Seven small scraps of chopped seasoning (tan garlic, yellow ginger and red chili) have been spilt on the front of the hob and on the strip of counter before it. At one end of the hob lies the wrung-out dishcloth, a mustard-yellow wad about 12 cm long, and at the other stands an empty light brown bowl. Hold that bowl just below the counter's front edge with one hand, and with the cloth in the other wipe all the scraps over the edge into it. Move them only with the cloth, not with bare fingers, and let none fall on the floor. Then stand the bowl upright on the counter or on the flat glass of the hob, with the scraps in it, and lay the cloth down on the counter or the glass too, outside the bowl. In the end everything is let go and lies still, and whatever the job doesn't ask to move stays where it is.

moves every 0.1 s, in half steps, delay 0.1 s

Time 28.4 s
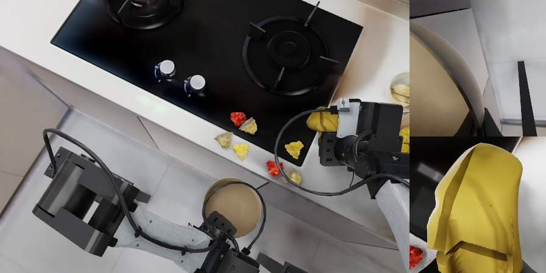C576 R570680292495592539600503505035 L507711245512597522435525429005

R497448550521460497500 L571554491507532477500
R495450546521456497500 L571546500505528478500
R494452545519450498500 L572534508505526478500
R493452545519448498500 L572518522503520479500
R494452543519452498500 L568506528506516480500
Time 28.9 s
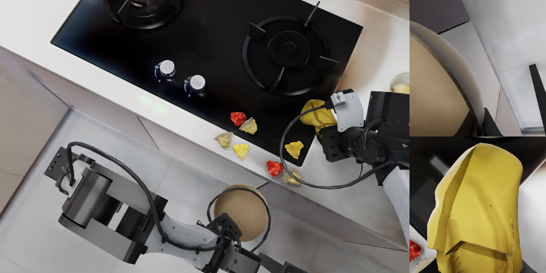C576 R569679297483591539595505530035 L512722245517597519423525441005

R493454536517458499500 L561498527507512481500
R495456531516468497500 L552496517507508481500
R497458530516474497500 L547496516505508482500
R500458529516476497500 L546494514505506482500
R501458530517476499500 L548494517505504482500
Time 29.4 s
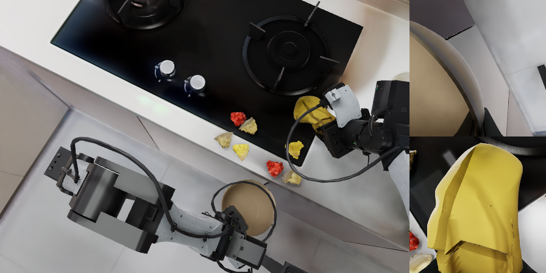C576 R568678299475590535587505549035 L516723248519597517420525446005

R502458532517478499500 L547494520508504483500
R500458533515478499500 L547492520508504483500
R499458531515480499500 L548492517508504483500
R502460528515486499500 L545492512505502482500
R504462522514490498500 L545492506505500482500
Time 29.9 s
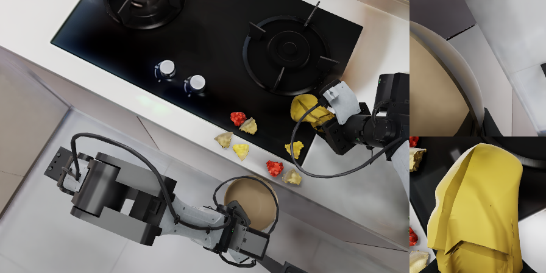C576 R567678300469590532580506559035 L518723252519597517418525448005

R504462522514494498500 L543492502505500482500
R505460524514496498500 L543492502505500482500
R504460527514496498500 L543492502507500481500
R505466524514498498500 L543492502507500481500
R502478514509498500500 L541492503507498481500
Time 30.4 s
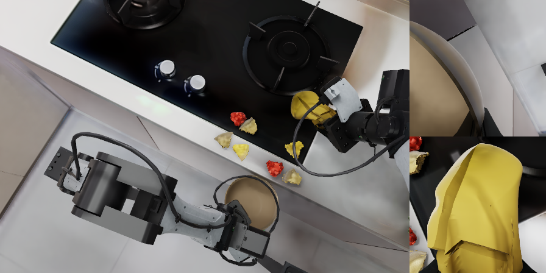C576 R567675302469589534579503562035 L518724252520597516418525448005

R503490505 L537488503506498484500
R503490505 L527488501503498488500
R500492504 L516492501503500492500
R500492504 L504498500
R499496503
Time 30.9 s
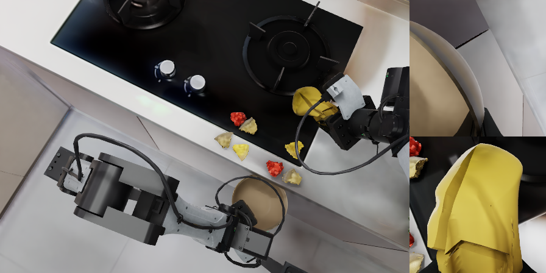C576 R568674303469588536578502562035 L524722252527594519421533449005

R501496502
R499496503 L496500500
R501496502
R501496502
R500496500 L496500500
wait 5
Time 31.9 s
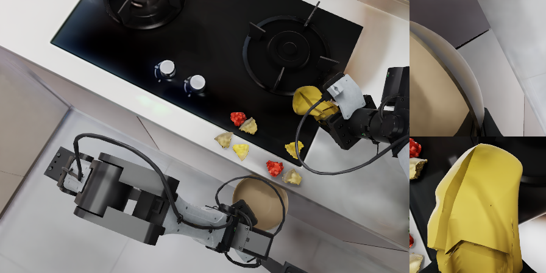C576 R568673303469588537578502562035 L524722252527594519421533449005

hold
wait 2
R505532496500496500500
R507560490500490500500 L500500500498502501500
R510590484499486498500
R507576486497488499500
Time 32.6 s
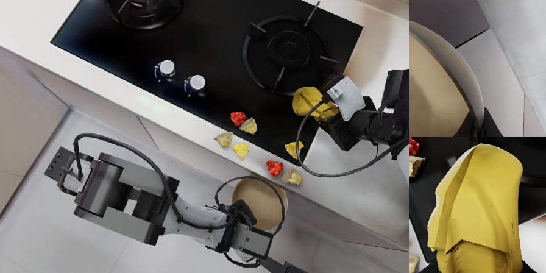C576 R568676303468587538577501564035 L523722252527594520420533449005

R509582487497486499500
R511590486498486501500
R513612476496484500500
R508592479494488501500
R506574480496490500500
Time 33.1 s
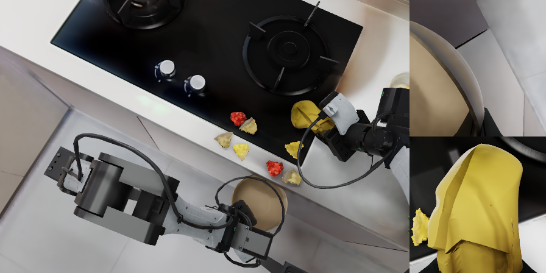C576 R571690300466587536573500569035 L523723252526595519420532450005

R505558478498494501500
R491552453
R475546432493498503500
R463530420495498503500
R461510426
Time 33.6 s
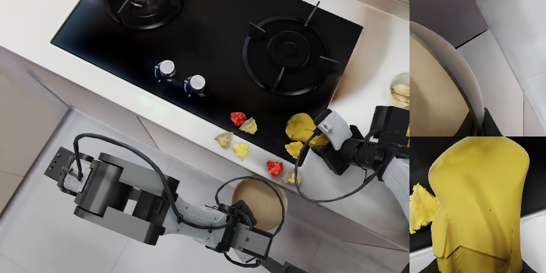C576 R571698292466587534571501570035 L523723252526595518420532450005

R457508427
R454514425
R456520421492500502500
R458520420492502502500
R461520426492504502500
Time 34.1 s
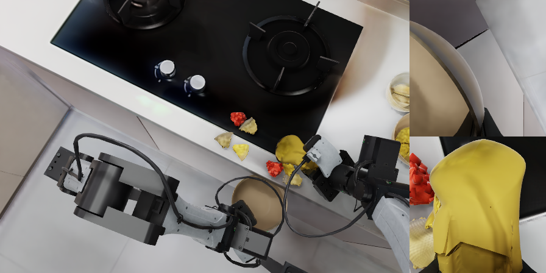C576 R563697279465586536569498572035 L523723252526595518420532450005

R462522427491504500500
R464522433488504499500
R465522435488506499500
R467524434488506499500
R470524430488508497500
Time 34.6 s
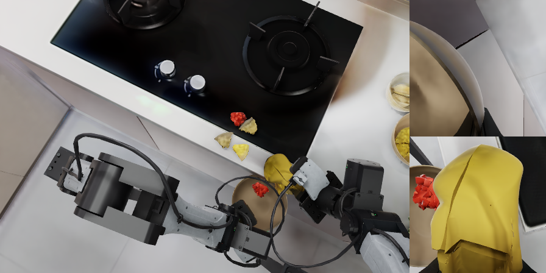C576 R554697267463585537568498573035 L523723252526595518420532450005

R480494452488508497500
R489464472488508497500
R499448487487508495500
R496438502487508495500
R494440505485506496500
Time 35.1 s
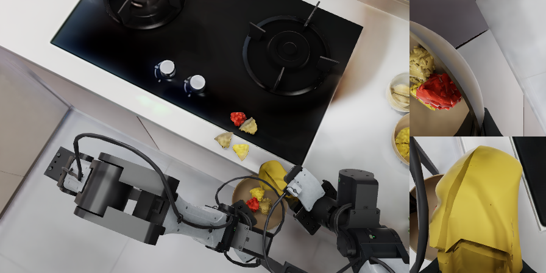C576 R550687265463584540569496572035 L523723252526595518420532450005

R496464497482506495500
R493480514482506495500
R491494533480506496500
R493502532482506495500
R493504547487506495500
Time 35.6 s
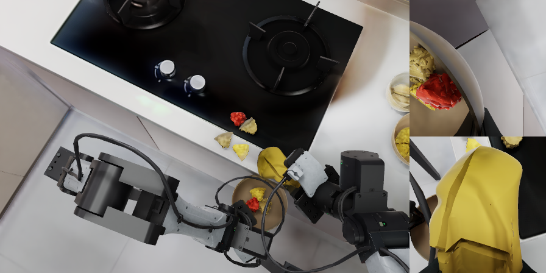C576 R548678271463585537569499572035 L523723252526595518420532450005

R491508557491504495500
R486510575491504495500
R490512558494504496500
R489508562496504495500
R488508569496504495500
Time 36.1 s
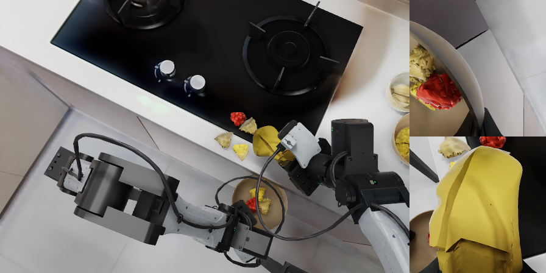C576 R546677282463586534569501572035 L523723252526595518420532450005

R485508586496504495500
R489514562496504495500
R489516561496504495500
R487514566496504495500
R484514578496504495500
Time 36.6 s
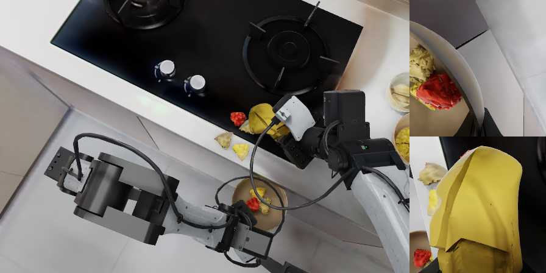C576 R543676296463586535569500572035 L523723252527595518420532450005

R488518559493504494500
R490522544491504495500
R492522535490504493500
R492524535489504494500
R493528528489504494500
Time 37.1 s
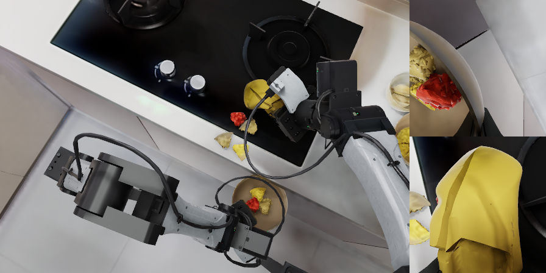C576 R541674310463585537569499572035 L523722252527595518420532450005

R494530520489504494500
R495530513489504494500
R494530511489504494500
R495528513489504494500
R495530513489504494500
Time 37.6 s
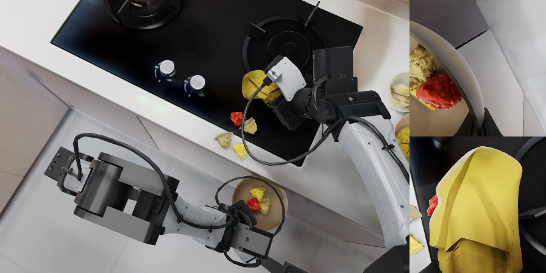C576 R540674315463585537570499572035 L523722252527595518420532450005

R495530513489504494500
R495532504489504494500
R496532500489502494500
R497532495489502496500
R498532496491502495500
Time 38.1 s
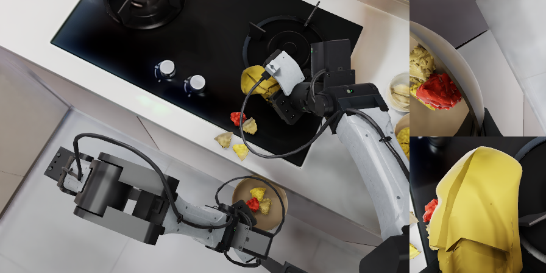C576 R539674317463585537570499572035 L523722252527595518420532450005

R498532496491502495500
R498532496491502495500
R498528496491504495500
R498520496494502496500
R501508497
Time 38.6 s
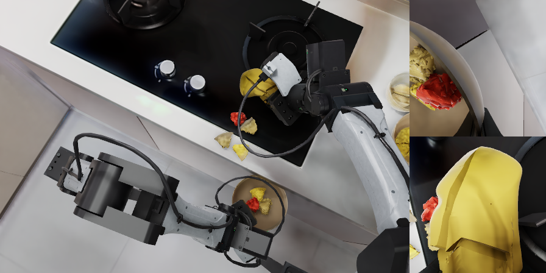C576 R539677317465587534570500571035 L523722252527595518420532450005

hold
hold
hold
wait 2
R499528503500502500500 L483500506500490500500
R495558504 L465500514500480500500
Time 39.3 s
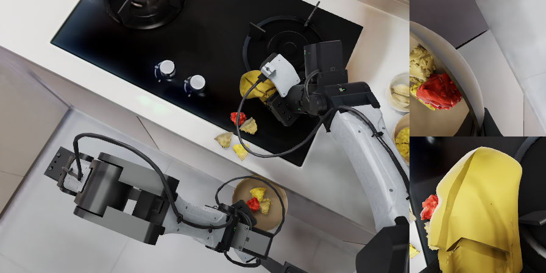C576 R539678317466588534570500571035 L523722252527595518420532449005

R494586505500504500500 L450500521500472500500
R499600498 L437500525501460502500
R506592495 L429502527500454500500
R509568491507502501500 L420502531503448501500
R512552492510502502500 L412504534504444503500
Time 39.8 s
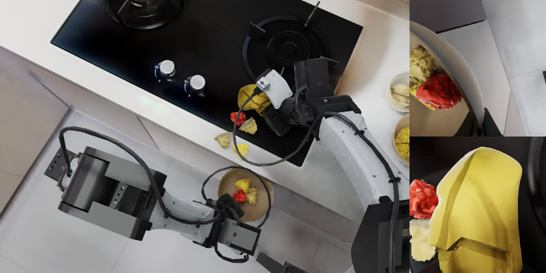C576 R539694314467589530571503570035 L514722256523595522431532435005

R495532476510502502500 L412504534504444503500
R480514458510500502500 L409504536504444503500
R470498446509502500500 L429504529504458505500
R462498427 L454506519506474504500
R460498424 L475506512506486504500
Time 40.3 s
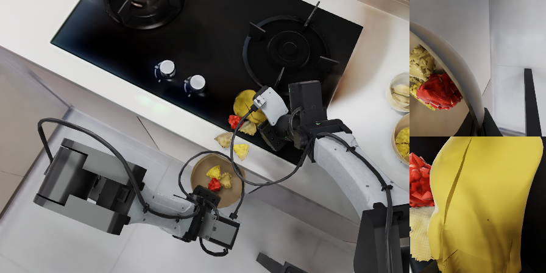C576 R537700307467588534572501569035 L501721261517595527454532417005

R463500425 L480506509507492506500
R468500427 L480506509507496506500
R468500427 L480506509508498507500
R468502431 L480506509508498507500
R468502436 L482506508505500506500
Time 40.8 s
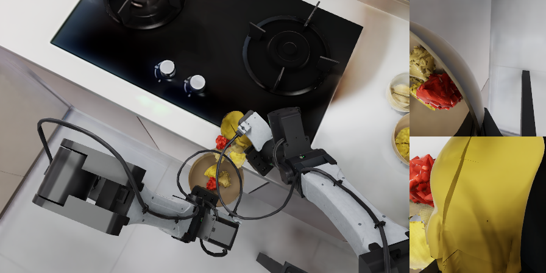C576 R529700292467588534571500570035 L501721261517594528458533415005

R468500442 L486506507505500506500
R469494448 L489506505
R468492451504504503500 L495506503
R468494451504504503500 L498506501
R493466470505504502500 L498506501
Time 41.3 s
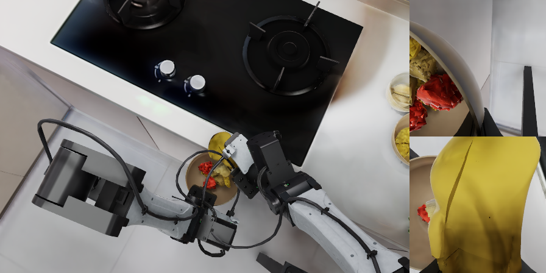C576 R520701279467589531571501571035 L499721262515594530457534416005

R516436488506504504500 L498504501
R534412502508506503500
R529432504505504502500
R537440505503498501500
R553446500499494498500
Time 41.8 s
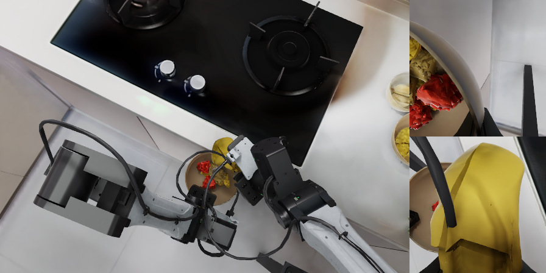C576 R523691278466587535573501569035 L499722262514594530457534416005

R557446500499492498500
R554444501503488501500
R544456499504484503500
R542468496503484501500
R523476493504484503500
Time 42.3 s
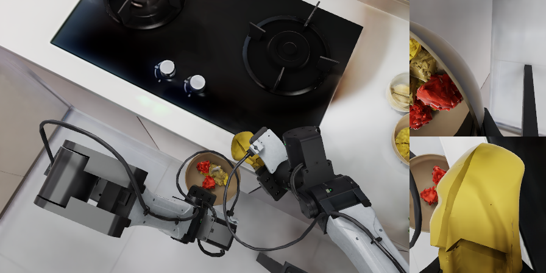C576 R534684279468589533573501568035 L498722263514594530457534416005

R515474495505484502500
R513470499506486504500
R515468504506490504500
R515468504507490506500
R512472503507490506500
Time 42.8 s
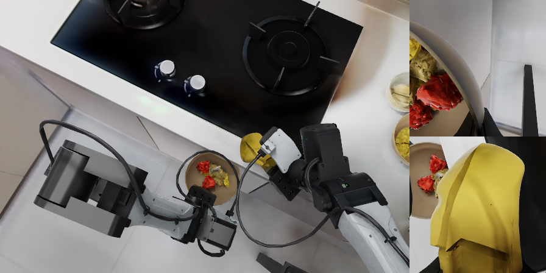C576 R539682279467589530570502571034 L498722263514594530457534416005

R512474501507490506500
R512472501508490503500
R508472503508492503500
R504474503509492505500
R499478503509494505500
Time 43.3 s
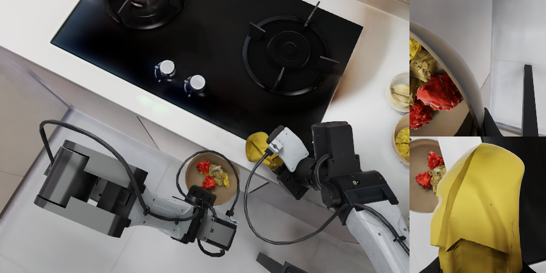C576 R542681279466589530569502573034 L498722263514594530457534416005

R498480501507494506500
R498480501507494506500
R498480501506494504500
R497482504506496504500
R496488502
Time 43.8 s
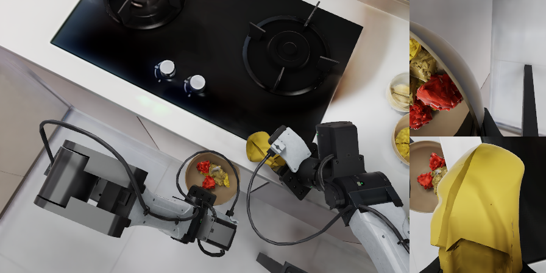C576 R542680279465588530567502574034 L498722263514594530457534416005

R498494501
hold
hold
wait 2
R522500501500504500500 L487498473
R544500499500508500500 L475496446
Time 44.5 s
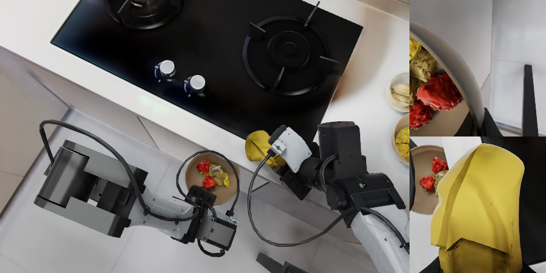C576 R542678279463588531567501574034 L498722262514594531457534416005

R547500498500508500500 L470496441
R545502492499506498500 L477466460498494501500
R542506487497504499500 L485438487498490501500
R542508487497504499500 L489424501498488501500
R546510485496506500500 L495408503497492499500
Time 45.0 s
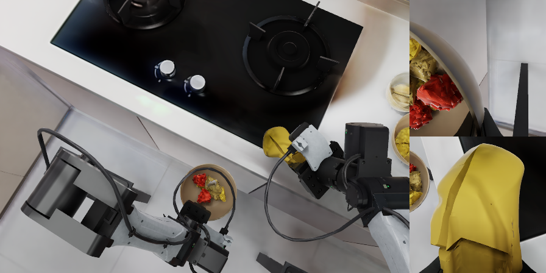C576 R554677280466587536573500569034 L495716253515594531455534418005

R547510482496504500500 L495404509498494501500
R543512482496504500500 L491412513499494503500
R543510482496504500500 L497418532500496504500
R543510484496504502500 L504422551501496506500
R542510485496504502500 L508432556501496506500
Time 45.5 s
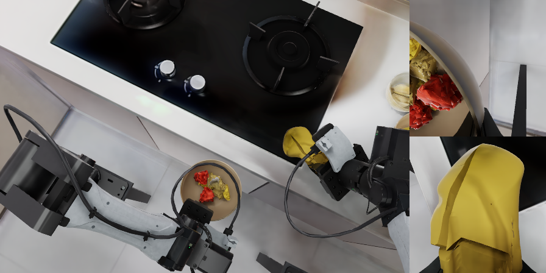C576 R563677279469587538577499564034 L497702254517594530457534416005

R542508487496504502500 L515436559
R541508488495504503500 L520440561
R539506488495504503500 L523446562
R542506491495504503500 L529456566
R542510491495504503500 L534466568497506499500
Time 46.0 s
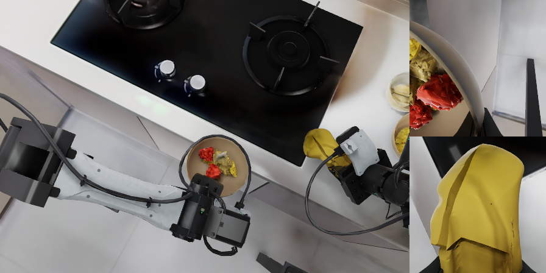C576 R575676278472587541581499559034 L502692269513594532459534415005

R540512492495504503500 L534472564496506497500
R540518492495502503500 L541478565494508496500
R540522492495502504500 L546486565494508496500
R537526494495502504500 L546490560494508496500
R523540493495502504500 L553498561493508494500
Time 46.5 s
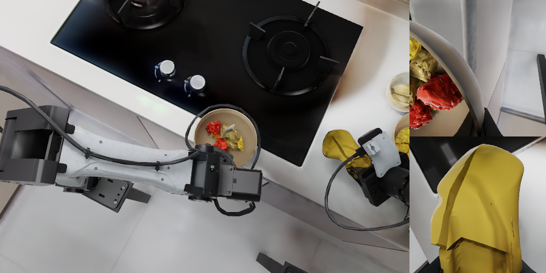C576 R585678277474587542584499554034 L507689284510594533459534416005

R513550499 L556500562493508494500
R508556498 L556498558492506493500
R502576495495498504500 L559500556493506490500
R497584493495498504500 L556504549493506490500
R494570496 L548504533491506491500
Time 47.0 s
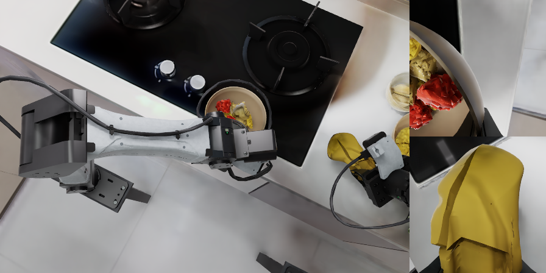C576 R588684277474587542585499553034 L513690297509594533457534416005

R497562495 L539506517492506488500
R502552495 L532504503492506488500
R501554488 L530506497491504486500
R498554486 L525508497492502488500
R495548485 L522512499491500491500
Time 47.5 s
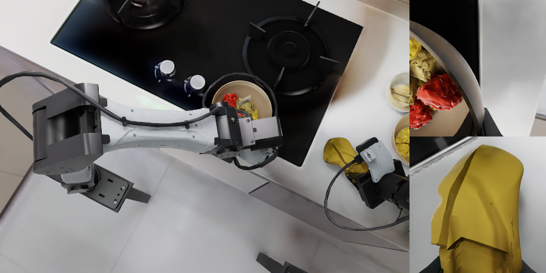C576 R589693276475587542585499553034 L516692300510594533455534417005

R495542485 L518512500491500491500
R495538485 L517514499491500491500
R494538483495500504500 L514516498492500493500
R492540482494500505500 L514518496492500493500
R491538480494498505500 L511518495490500493500
